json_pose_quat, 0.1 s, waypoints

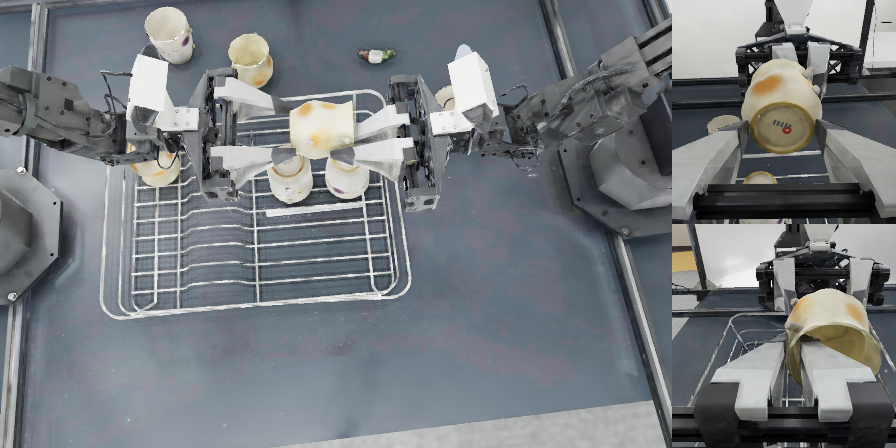R -11 -36 221, 1 100 -1, 100 -1 0, 6. L 20 23 213, -8 -100 1, -100 8 0, 50. Camera -298 -9 794, 33 -2 -94, -11 -99 -2
{"right": {"position": [-0.011, -0.036, 0.221], "rotation": [0.495, -0.505, -0.500, -0.500], "gripper": 0.006}, "left": {"position": [0.020, 0.023, 0.213], "rotation": [0.522, 0.478, -0.516, 0.483], "gripper": 0.050}}

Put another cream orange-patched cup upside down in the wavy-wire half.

{"right": {"position": [-0.010, -0.037, 0.221], "rotation": [0.494, -0.504, -0.502, -0.500], "gripper": 0.000}, "left": {"rotation": [0.520, 0.479, -0.515, 0.485], "gripper": 0.009}}
